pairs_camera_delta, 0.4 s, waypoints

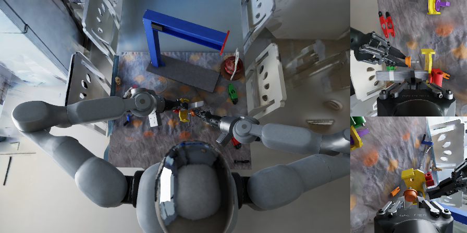R 97 -17 1119, -61 -26 75, -56 -53 -64, 27. L 46 -49 1094, 60 0 80, -79 17 59, 10. Camera 1217, -1 -31 -95

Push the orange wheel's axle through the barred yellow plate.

R: position x=-6 y=+1 z=-5 rotation rx=+2.0 ry=-0.7 rz=-0.8 grip=-27 | L: position x=+2 y=-6 z=+5 rotation rx=-0.7 ry=-2.2 rz=+0.6 grip=-10
